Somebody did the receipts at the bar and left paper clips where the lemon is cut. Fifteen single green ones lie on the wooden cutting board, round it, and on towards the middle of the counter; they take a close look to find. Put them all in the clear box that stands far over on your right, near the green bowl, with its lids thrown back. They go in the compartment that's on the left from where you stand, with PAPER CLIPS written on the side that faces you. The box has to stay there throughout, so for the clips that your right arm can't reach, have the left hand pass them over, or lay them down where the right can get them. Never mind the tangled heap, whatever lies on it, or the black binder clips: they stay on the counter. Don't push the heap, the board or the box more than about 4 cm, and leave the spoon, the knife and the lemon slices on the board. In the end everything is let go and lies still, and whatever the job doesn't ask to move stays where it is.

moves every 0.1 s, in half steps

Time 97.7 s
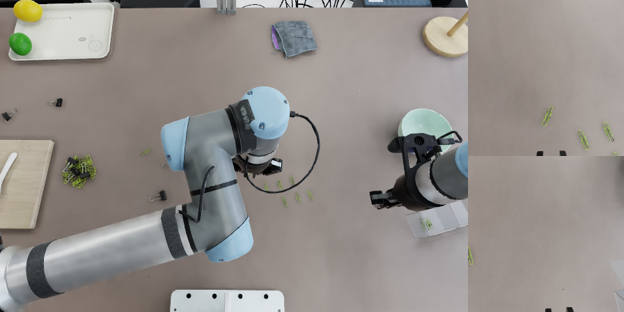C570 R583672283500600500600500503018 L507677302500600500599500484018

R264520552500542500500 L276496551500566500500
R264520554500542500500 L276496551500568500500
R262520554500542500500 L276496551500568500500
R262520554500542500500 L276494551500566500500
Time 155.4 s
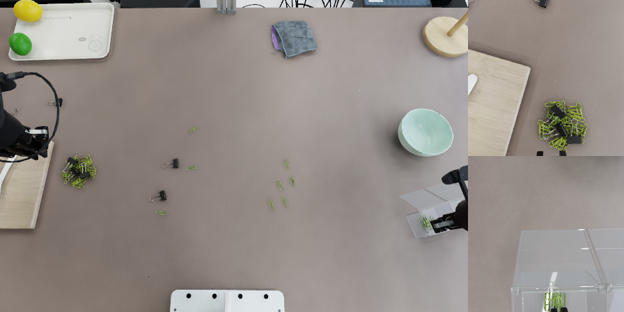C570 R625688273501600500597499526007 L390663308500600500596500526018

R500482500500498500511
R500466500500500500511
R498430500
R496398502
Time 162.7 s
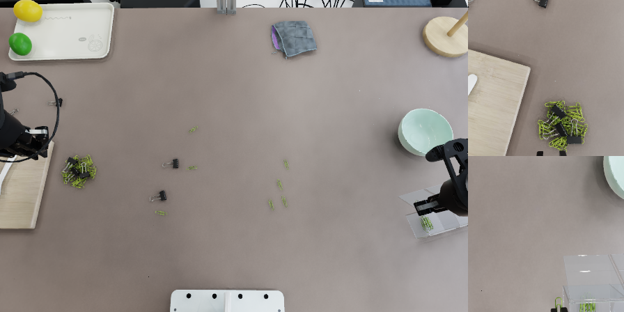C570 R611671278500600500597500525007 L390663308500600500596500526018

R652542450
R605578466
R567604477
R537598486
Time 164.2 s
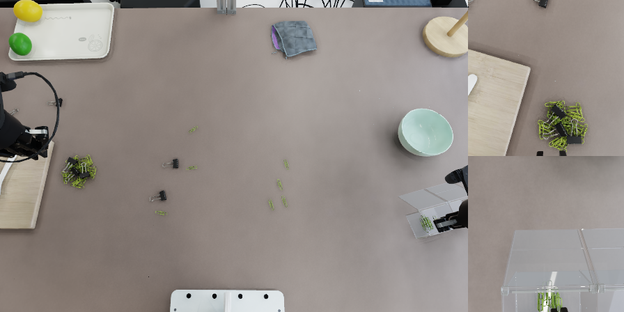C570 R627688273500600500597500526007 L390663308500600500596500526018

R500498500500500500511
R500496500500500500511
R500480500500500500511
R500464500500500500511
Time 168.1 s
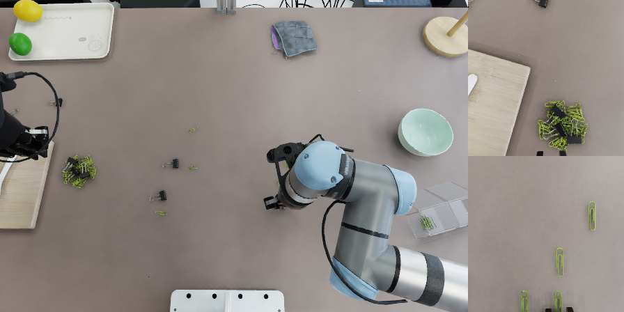C570 R534693286501600500597500526018 L390663308500600500596500526018

R500516506
R500510504
R502506504
R500502502
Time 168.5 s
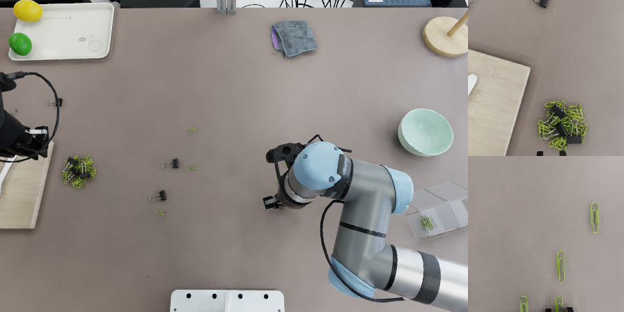C570 R534695287500600500597500526018 L390663308500600500596500526018

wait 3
R504502502
R504502502
R504502502
R504502502
R504502502
R504502502
R504502502
R504502502
R504502502500500500489
R504502502500500500489
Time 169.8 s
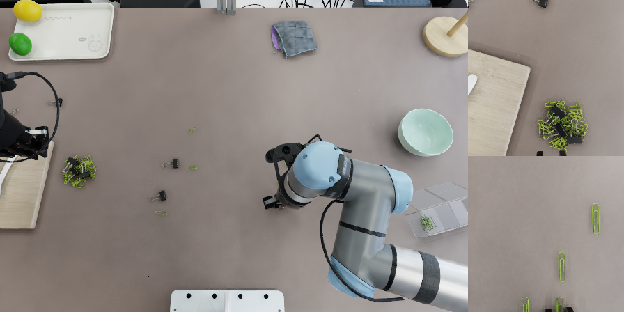C570 R534695287500600500597500526018 L390663308500600500596500526018

R504502502500500500489
R504502500
R506486502
R506468502
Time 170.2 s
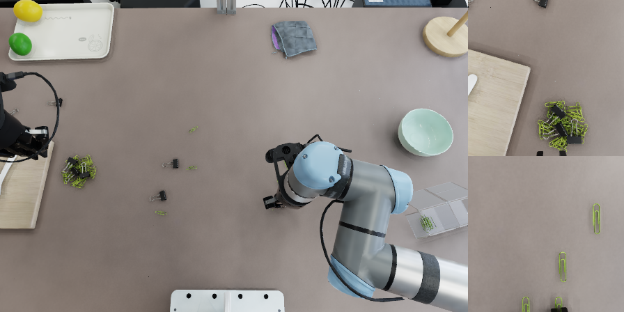C570 R534695287500600500597500526007 L390663308500600500596500526018

R522432499
R534396497
R582386489
R623386481
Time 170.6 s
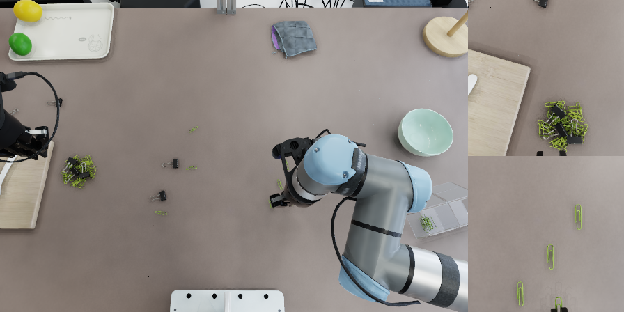C570 R538686286500600500597500526007 L390663308500600500596500526018

R665408473
R693426468
R711444465
R717456463
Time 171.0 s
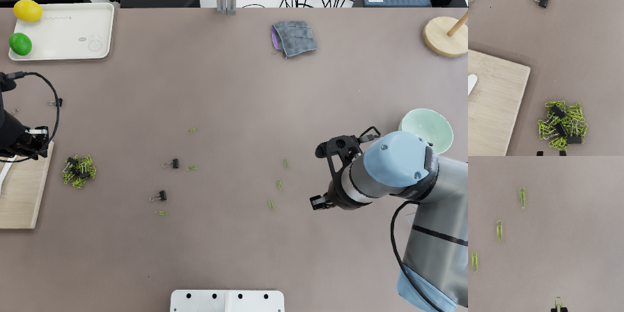C570 R560677283500600500597500526007 L390663308500600500596500526018

R721462463
R723466463
R725468463
R725468461
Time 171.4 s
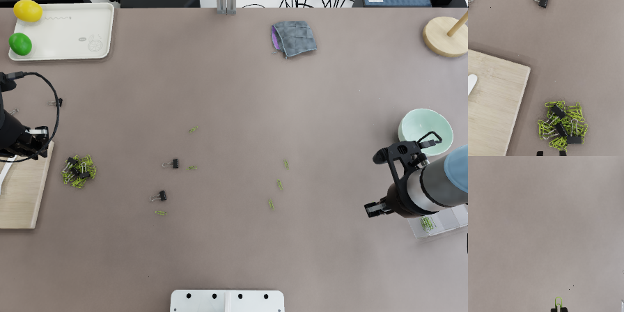C570 R583673279500600500597500526007 L390663308500600500596500526018

R721474461
R717480461
R685514466
R655544472
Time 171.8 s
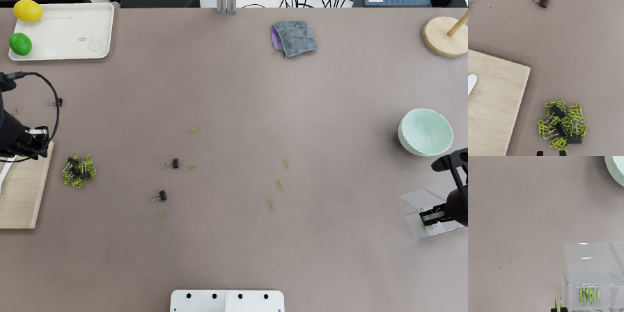C570 R612672274500600500597500526007 L390663308500600500596500526018

R609580480
R570604487
R540598492
R522584495
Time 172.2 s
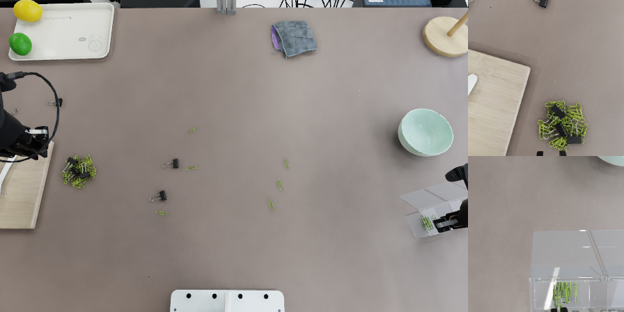C570 R622682272500600500597500526007 L390663308500600500596500526018

R508556498
R504534500
R502518500
R500508500
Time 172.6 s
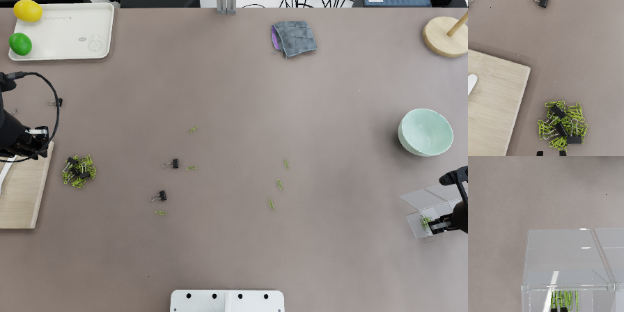C570 R623687272500600500597500526007 L390663308500600500596500526018

hold
hold
hold
hold
R500498500500500500511
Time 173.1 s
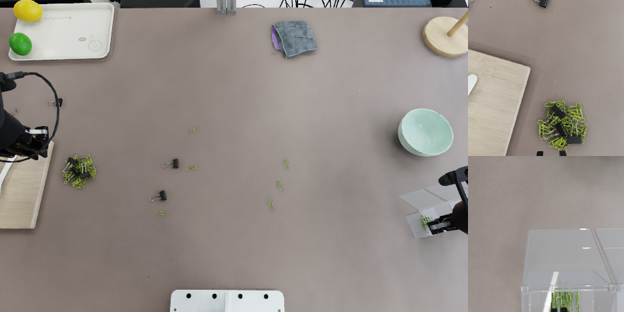C570 R623688272500600500597500526007 L390663308500600500596500526018

R500496500500500500511
R500480500500500500511
R500464500500500500511
R496426502
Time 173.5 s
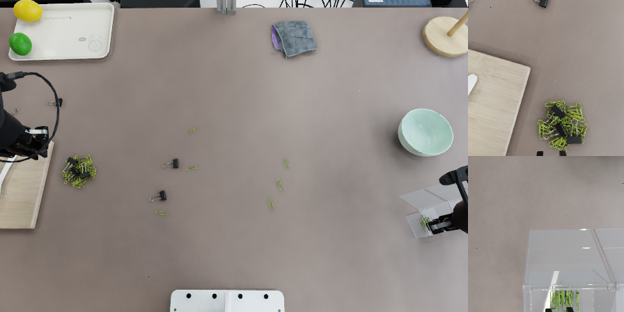C570 R623686272500600500597500526018 L390663308500600500596500526018

R494394504
R457392520
R419400535
R372434555
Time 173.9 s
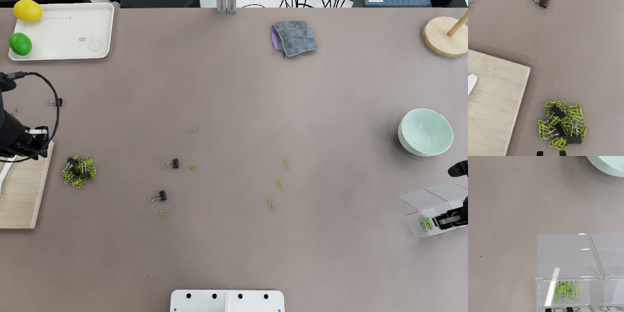C570 R618675274500600500597500526018 L390663308500600500596500526018

R333464571
R307490582
R293506588
R286516591
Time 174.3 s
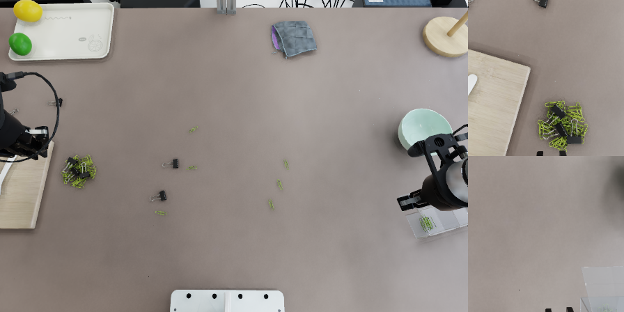C570 R600672282500600500597500526018 L390663308500600500596500526018

R284522591
R282524591
R280524591
R282528591
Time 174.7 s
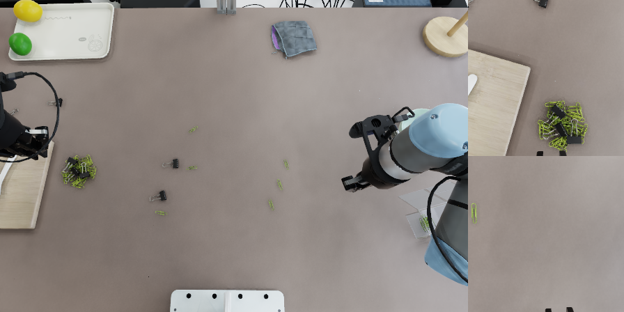C570 R571675294500600500597500526018 L390663308500600500596500526018

R283532589
R307540580
R331548571
R376550551
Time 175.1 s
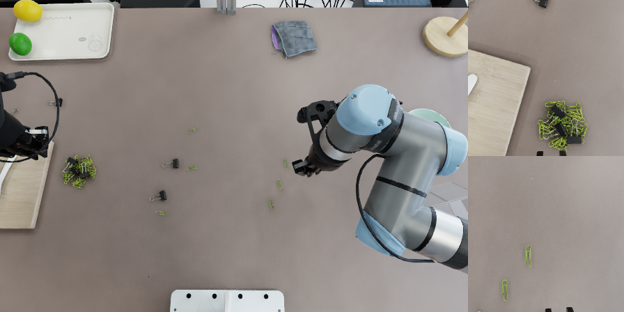C570 R547680304500600500597500526018 L390663308500600500596500526018

R415550535
R449536520
R472524511
R486514505
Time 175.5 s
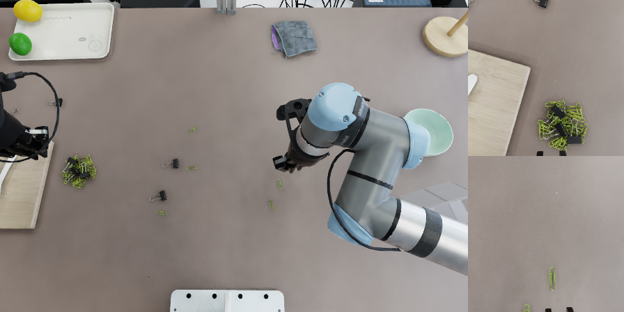C570 R539685308500600500597500526018 L390663308500600500596500526018

R494508502
R498504500
hold
hold
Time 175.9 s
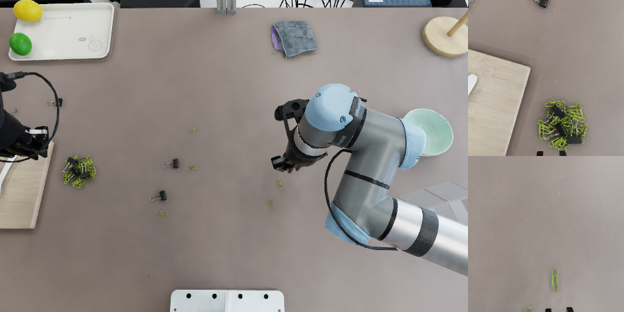C570 R539686308500600500597500526018 L390663308500600500596500526018

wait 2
R498512508
R497526516
R493542524
R491550530
R493550526
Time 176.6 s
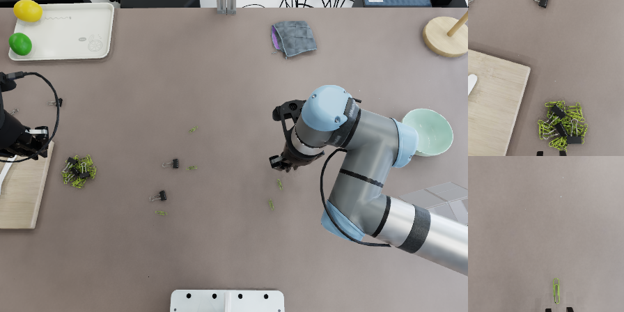C570 R538690310500600500597500526018 L390663308500600500596500526018

R495544522
R499534516
R498524510
R500516506
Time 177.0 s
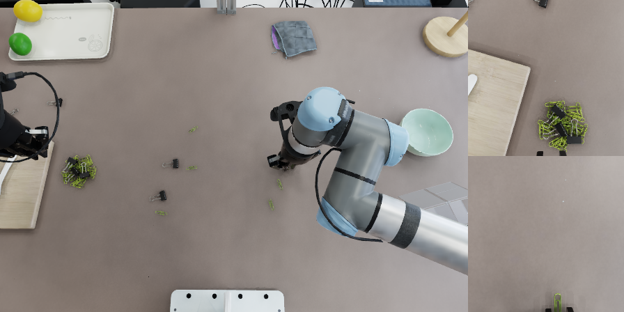C570 R537694312500600500597500526018 L390663308500600500596500526018

R500510504
R500506502
hold
hold
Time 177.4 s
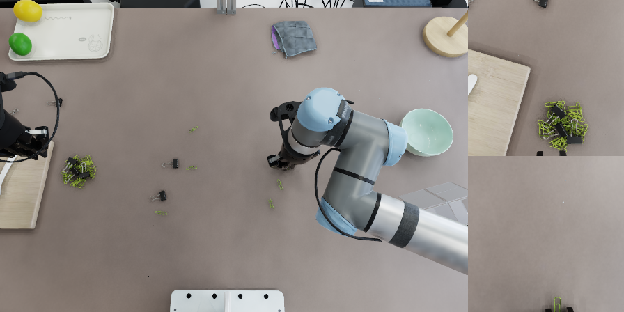C570 R537695312500600500597500526018 L390663308500600500596500526018

hold
R500502500500498500489
R500502500500500500489
R500502500500498500489
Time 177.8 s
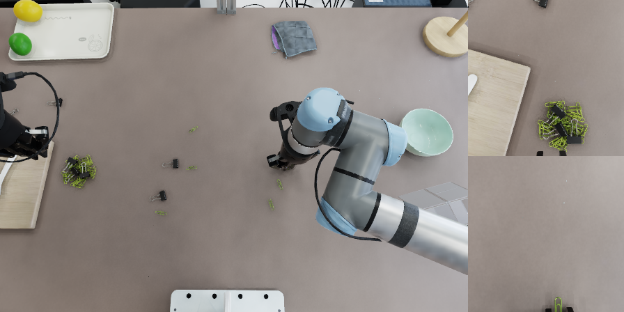C570 R537695312500600500597500526018 L390663308500600500596500526018

hold
R502484500
R502466500
R520428491
